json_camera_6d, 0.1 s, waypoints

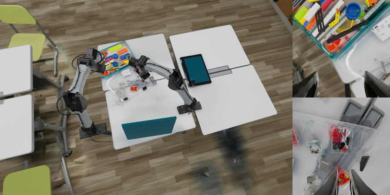R -23 -164 1149, 2 26 96, 68 70 -21, 19. L -351 -221 1085, 5 -4 100, 97 25 -4, 64. Camera 1160, 2 -29 -96
{"right": {"position": [-0.023, -0.164, 1.149], "rotation": [0.734, -0.659, 0.164, 0.679, 0.705, -0.205], "gripper": 0.019}, "left": {"position": [-0.351, -0.221, 1.085], "rotation": [0.252, -0.966, -0.051, 0.966, 0.254, -0.041], "gripper": 0.064}}

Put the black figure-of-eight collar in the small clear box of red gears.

{"right": {"position": [-0.022, -0.171, 1.150], "rotation": [0.752, -0.646, 0.131, 0.658, 0.727, -0.195], "gripper": 0.018}, "left": {"position": [-0.351, -0.221, 1.085], "rotation": [0.255, -0.966, -0.050, 0.965, 0.257, -0.049], "gripper": 0.066}}
